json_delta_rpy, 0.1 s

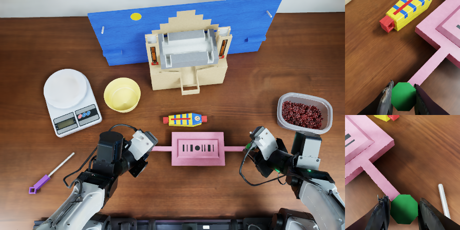R 232 -189 40, 51 50 -70, 71 -71 1, 27. L 237 127 40, 51 -49 -71, -71 -71 -3, 24. Camera 29 38 895, 35 1 -94, -1 -100 -1

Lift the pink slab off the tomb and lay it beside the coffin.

{"right": {"position": {"x": 0.2, "y": 0.0, "z": -2.7}, "grip": 0.00}, "left": {"position": {"x": 0.2, "y": 0.0, "z": -2.9}, "rotation": {"roll": -0.2, "pitch": -0.2, "yaw": -0.1}, "grip": 0.00}}
